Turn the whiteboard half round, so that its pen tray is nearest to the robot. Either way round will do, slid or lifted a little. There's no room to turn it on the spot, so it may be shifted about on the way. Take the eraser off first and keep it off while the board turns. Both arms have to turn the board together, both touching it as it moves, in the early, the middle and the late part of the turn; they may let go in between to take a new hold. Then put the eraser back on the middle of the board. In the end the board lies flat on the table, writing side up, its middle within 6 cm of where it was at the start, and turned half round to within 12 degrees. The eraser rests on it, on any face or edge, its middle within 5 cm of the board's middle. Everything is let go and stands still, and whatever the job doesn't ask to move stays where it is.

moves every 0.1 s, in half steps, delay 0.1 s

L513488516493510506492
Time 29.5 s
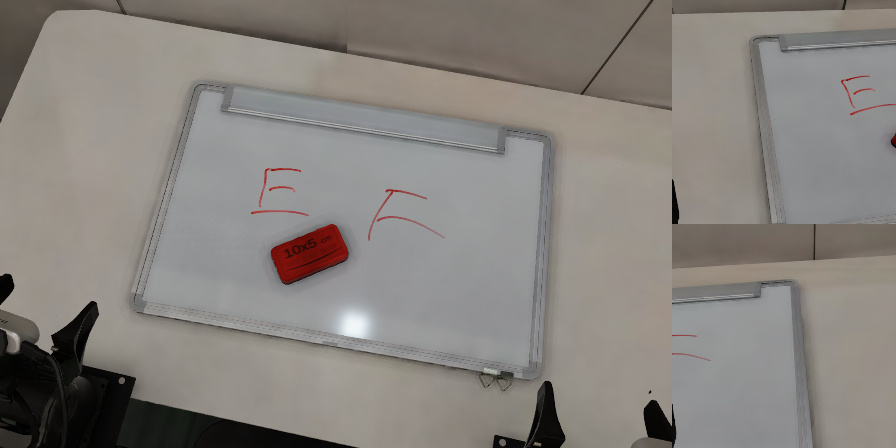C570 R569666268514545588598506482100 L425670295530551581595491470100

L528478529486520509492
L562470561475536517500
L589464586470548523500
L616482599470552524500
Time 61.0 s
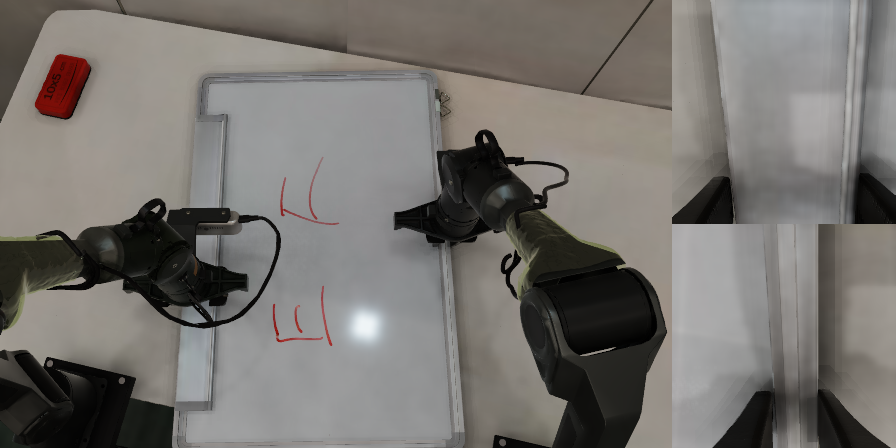C570 R540729332501600497600500506018 L451729304502600499599498510052

R435478581502446498490 L495488434500446502500
R437476578502448498490 L503486444500448500500
R435476573502452498504 L506486452500450500500
R447482558504460497500 L507490464500460500500
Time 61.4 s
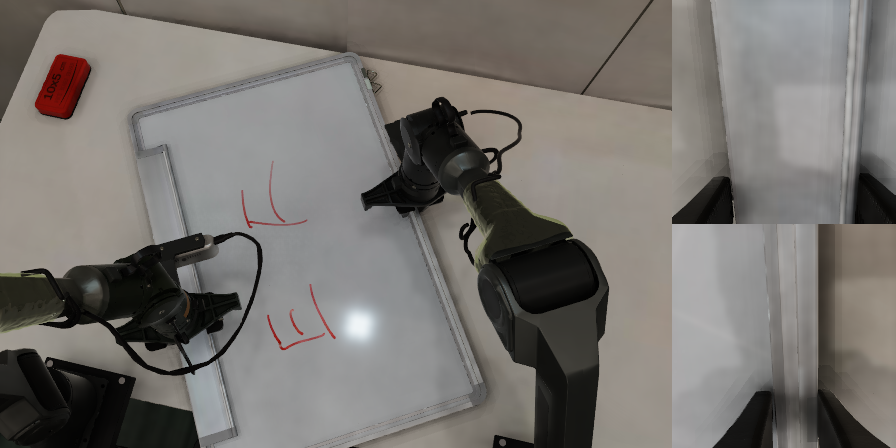C570 R528729344501600497594500533018 L451729294502600499593499537052

R456490544504468497500 L505494474500468500500
R481500524504482497490 L504498489502482500500
R498510509501492496490 L502500500502492500500
R505508503499496496504
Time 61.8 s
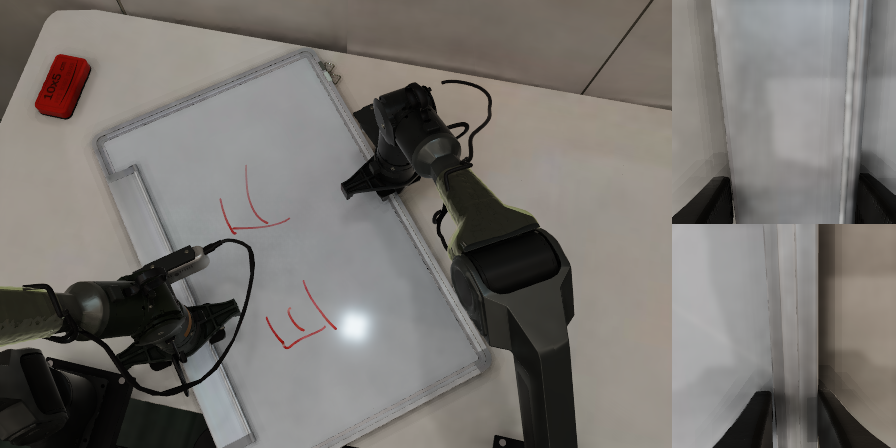C570 R523730349501600497591500543018 L451729291501600499589499547052

R506506501
R506508501499496496490
R504506501
R506506501499496496504
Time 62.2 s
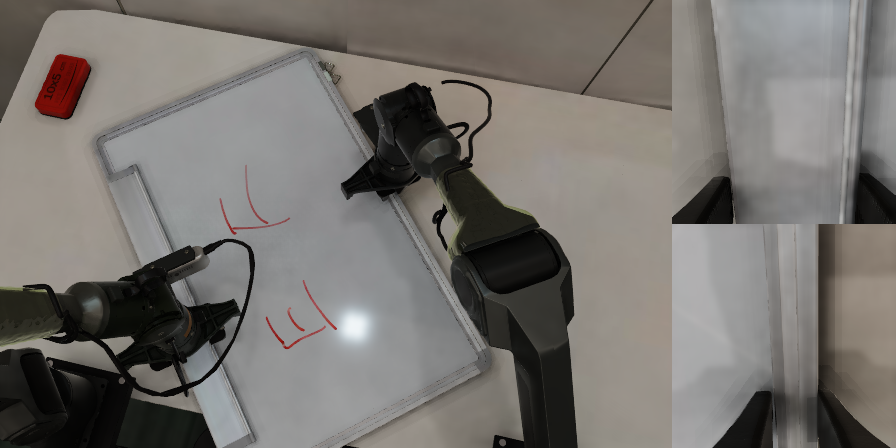C570 R523730349501600497590500543018 L451729291501600500589499547052

R506508501499496496500
R506506501499496496490
R506506501499496496490
R506508501499496496504
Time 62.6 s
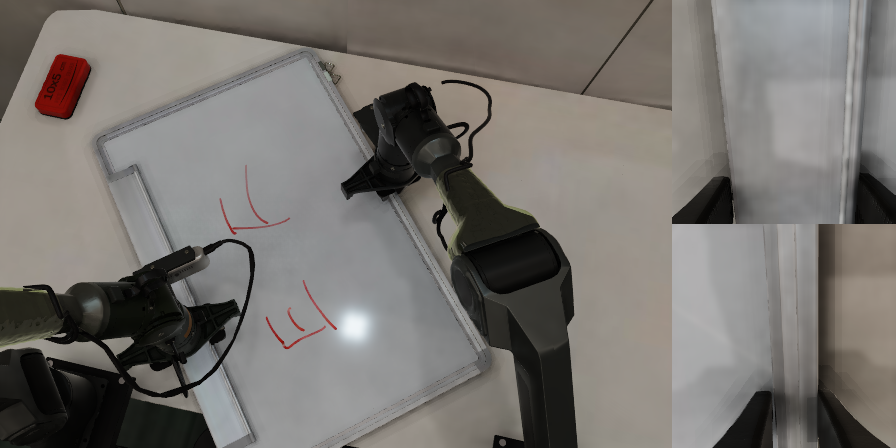C570 R523730349501600497590500543018 L451729291501600500588499547052

R506506501499496496500
R506506501499496496490
R506508501499496496490
R506508501499496496504
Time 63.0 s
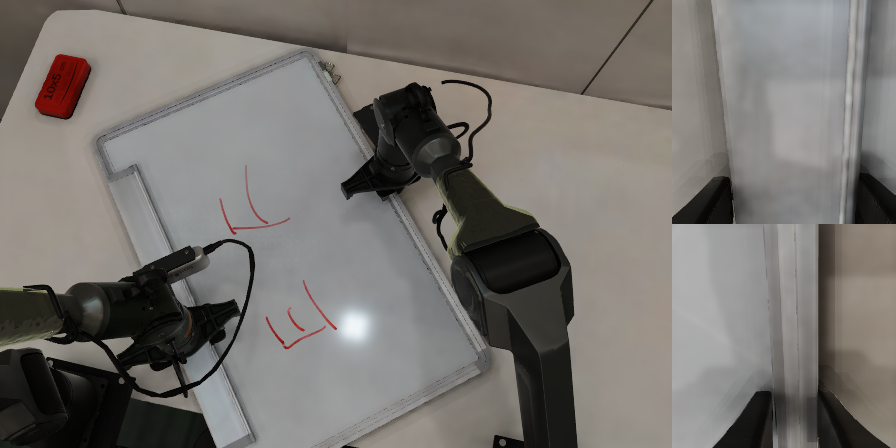C570 R523730349501600497590500543018 L451729291501600500588499547052

R506484501501496496539 L498476502500500500514
R506460501504496497539 L499452504500500500505
R510450467502516498525 L489436545500528500500
R511442436499536496506 L481430584500556502500
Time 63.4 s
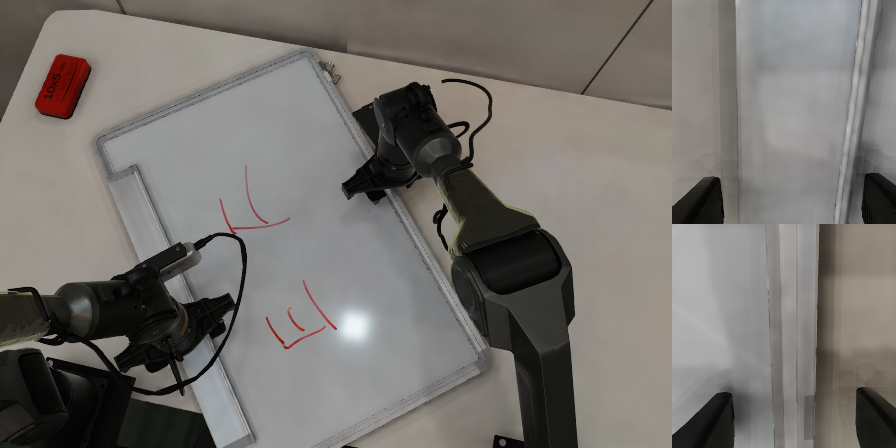C570 R524728349501600498590500544053 L450725292502600500585499553059

R512458401497560496500 L472448620500582500500
R513476385500572498500 L467464637500594500500
R512490379502578500500 L462482645500600500500
R512492379504580499500 L463492647498602502500
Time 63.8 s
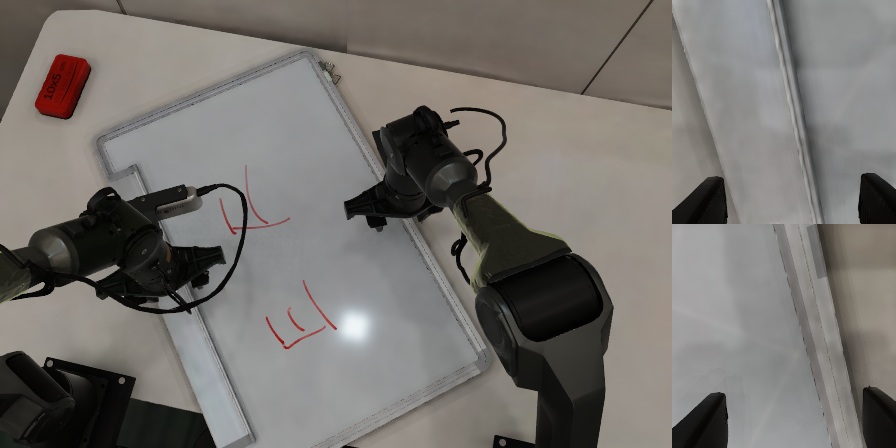C570 R526722331502600495599499516056 L446718312502600500597498526057

R512494381504582499500 L463494647498600502500
R514494381506582499500 L463496647498600500500
R514494381505582497500 L463496647500600500500
R514494379504580497500 L463496647500600500500
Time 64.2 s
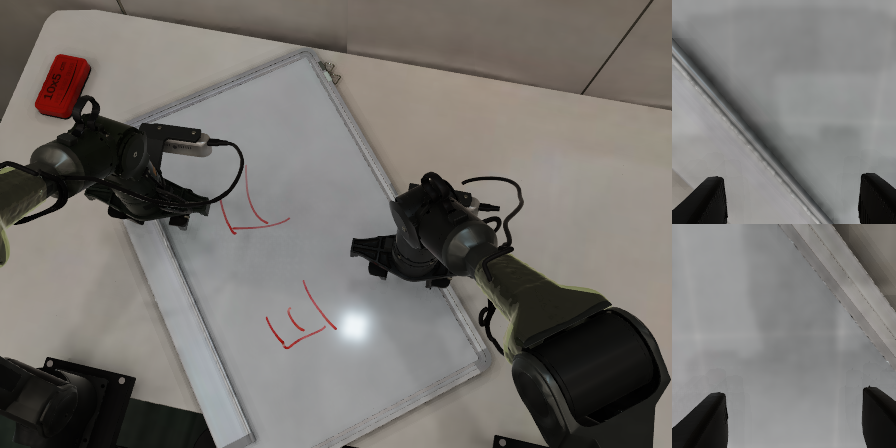C570 R528721310501600495596498473056 L439718338502600499598498481057

R514496379504580499500 L465494646498600500500
R516498378504580499500 L463494647498600500500
R515502385504578499500 L465502638498596500500
R514506389502576500500 L466510632498592500500
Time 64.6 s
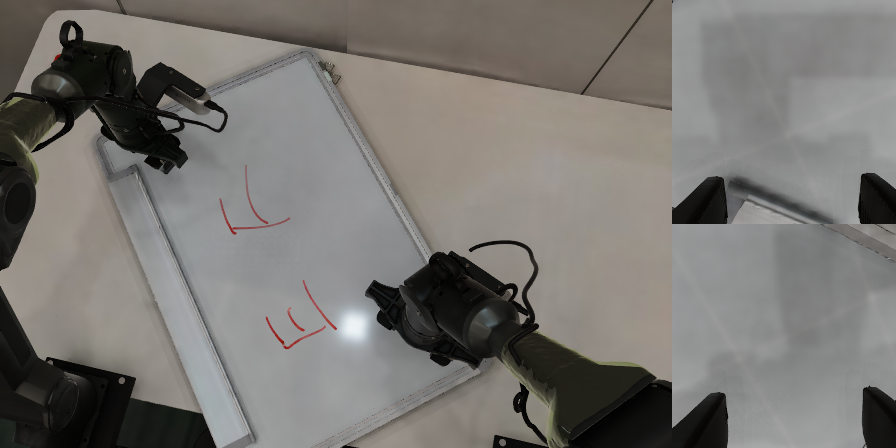C570 R531721289501600496576497435056 L433720364502600498581497441057

R512512408502564500500 L474524603498578500500
R509518423500556500500 L480532580498568500500
R506526450500538500500 L491538545498548500500
R502534469500526500500 L498540521498534500500
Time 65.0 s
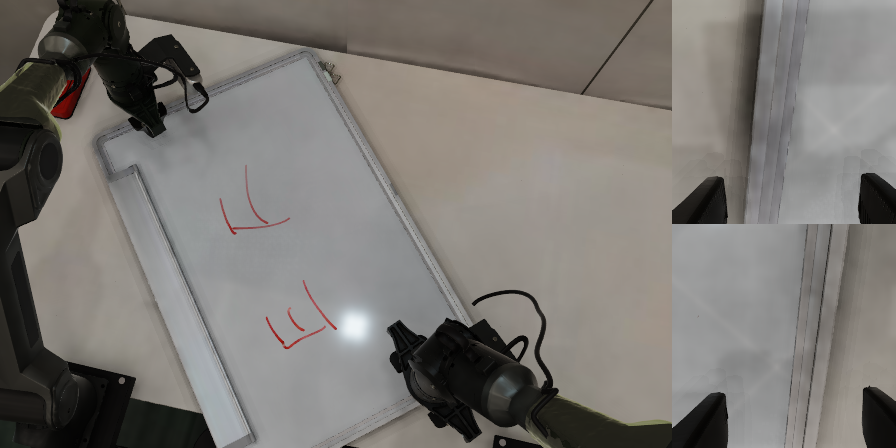C570 R533723274501600497551497414056 L428726381501600497558497418057

R499534486502516500500 L504534507498524500500
R501534494500510500500 L506526507502522500500
R503530495500506498500 L506526507502520500500
R505524497 L506532507502520500500
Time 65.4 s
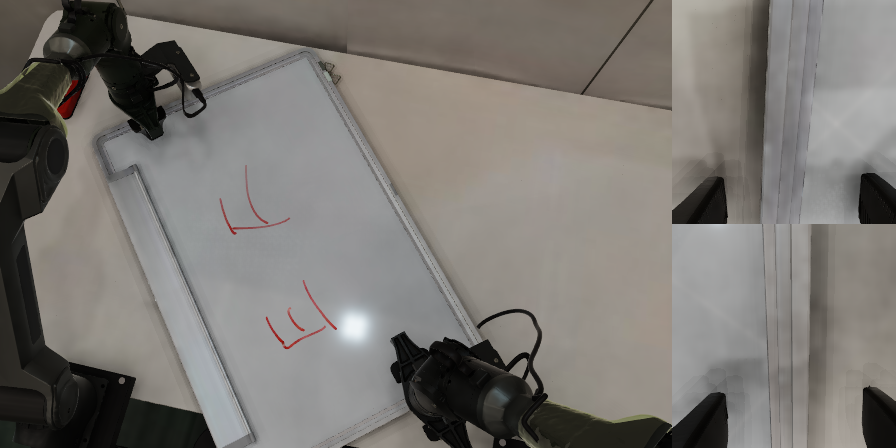C570 R532729272499600499545500411056 L427729382501600495555495416057

R505514497 L506524507502520500500
R507506496497504496500 L506518507502520500500
R507502496497504495500 L506518507502520500500
R507502494497504495500 L507520507502520500500
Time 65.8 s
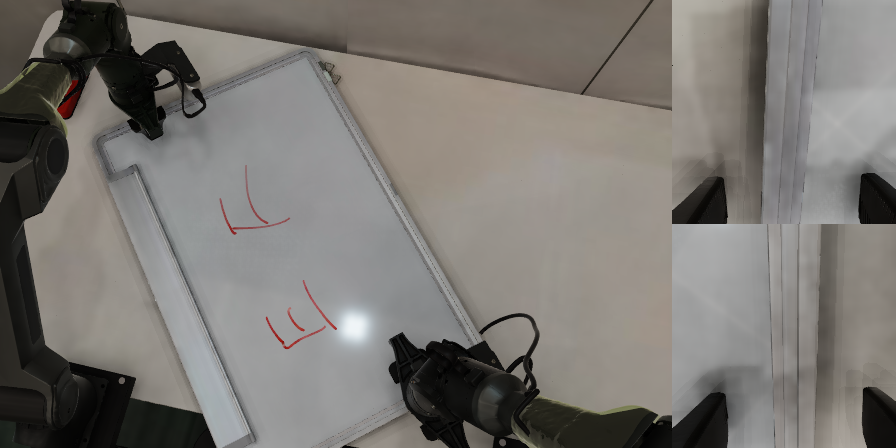C570 R532730272498600500545500411056 L427729382501600495554495416057

R507502494 L507520507502520500500
R507502496 L507520507502518500500
R507502496 L506520507502518500500
R507502496 L506520507502518500500
R507502496 L506520507502520500500
R507502496 L507520507502520500500
R507502494 L507520507502520500500
R507502494 L507520507502518500500
R507502496 L506520507502518500500
R507502496 L506520507502518500500
R507502496 L507520507502520500500
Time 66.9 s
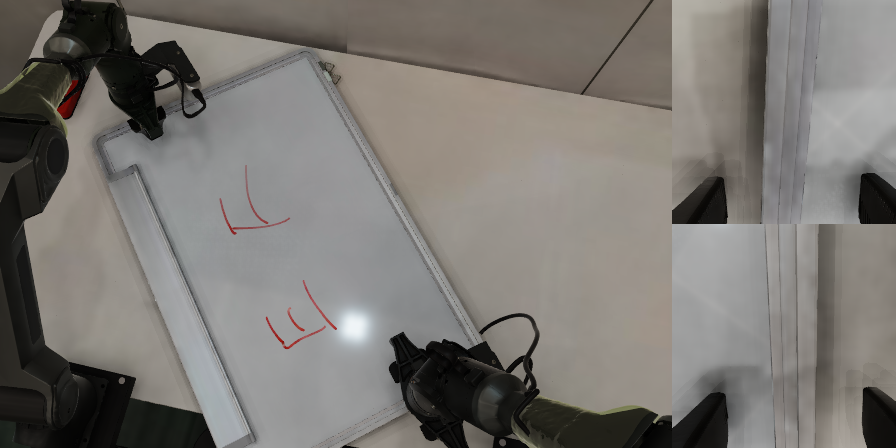C570 R532730272498600500544500410056 L427729382501600495554495416057

R507508496 L507520507502520500500
R507516496 L507520507502520500500
R505510497 L506520507502518500500
R504506497 L506520507502518500500
R505506497 L507520507502518500500
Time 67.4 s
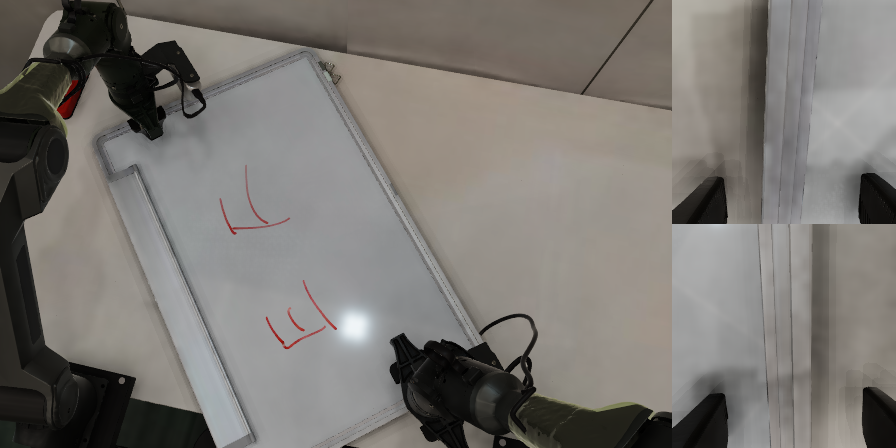C570 R532730272499600499544499410056 L427729382501600495554495416057

R505506497 L507520507502520500500
R504506497 L507520507502520500500
R504506497 L506520507502520500500
R504506497 L506520507502518500500
R504506497 L506520507502518500500
R504506497 L507520507502518500500
R504506499 L507520507502520500500
R504506499 L507520507502520500500
R504506499 L507520507502520500500
R504506497 L507520507502518500500
R504506497 L506520507502518500500
R504506497 L506520507502518500500
R504506499500500498460 L506520507502518500460
R504506499500500498460 L507520507502520500460
R507506494497500496470 L507518507502522502469
R509504492497500496489 L507518503500524502488
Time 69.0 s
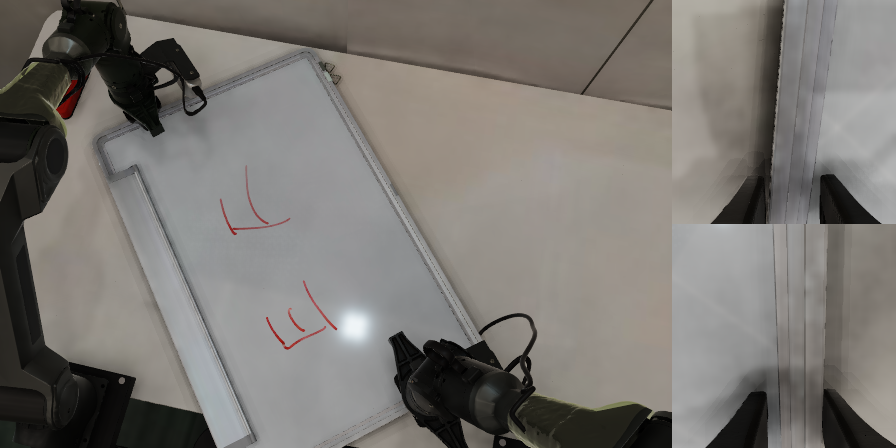C570 R532730272499600499544500410018 L427729383502600497555496417020

R507502493498502498493 L508520498498522500492
R507500493498502498493 L508520498498520500492
R507502493497502496493 L508520498498520500492
R507502493 L506520499498520500490
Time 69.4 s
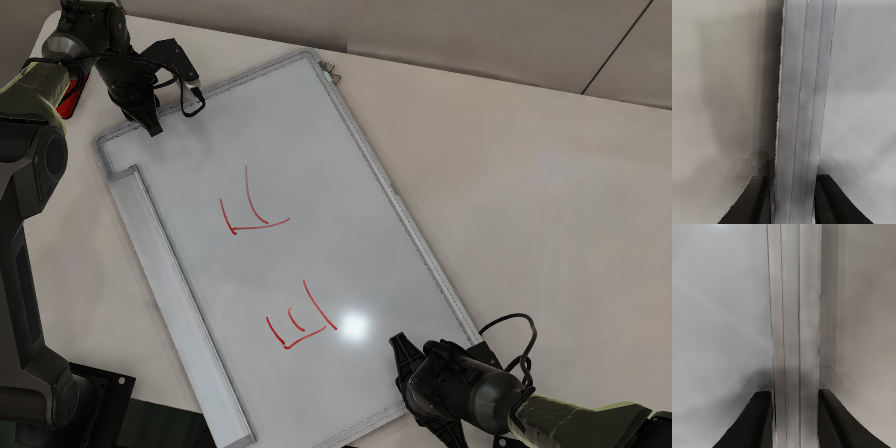C570 R532730272499600499544500410018 L427729383502600497554496416019

R507502493 L506520499498518500490
R512484500498498498490 L498502492498516500490
R518468507 L489486486498514500490
R517470523497490496504 L469488480498508500490
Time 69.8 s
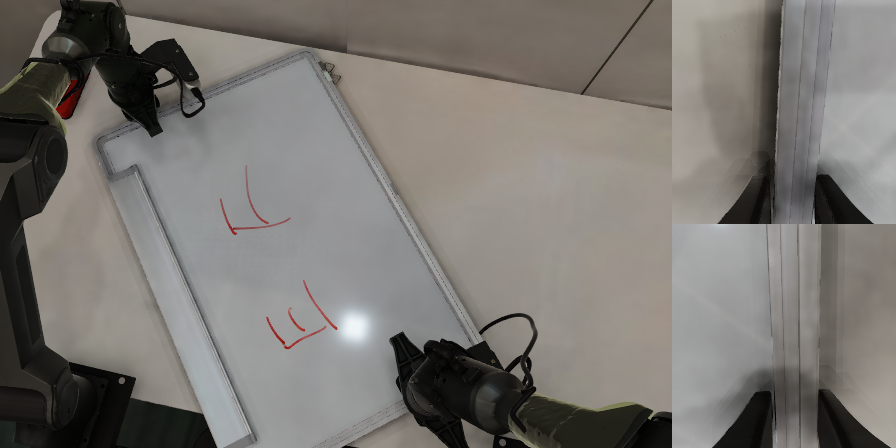C570 R533730272499600499544500410018 L427729382502600497554496416019

R510478539500484498500 L451490481498504502490
R503484565500478500490 L427492480500496502490
R499488584500472500490 L410492478500488502490
R504490599502468500504 L404492471500484502490
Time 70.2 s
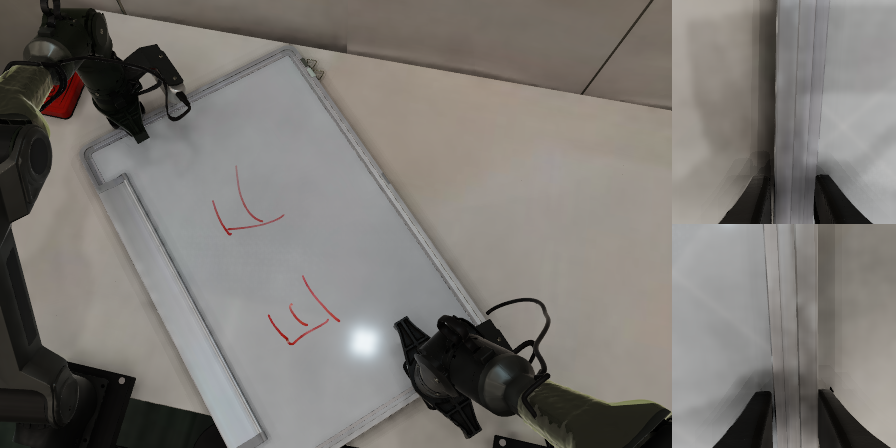C570 R535727278500600497551497414018 L420729379502600495559495420019

R512490606502466502500 L411492465500480502490
R528490607502464502490 L432490459502480502490
R538488604502464502490 L450492455502480502490
R549486600502466502504 L472490453502480502490
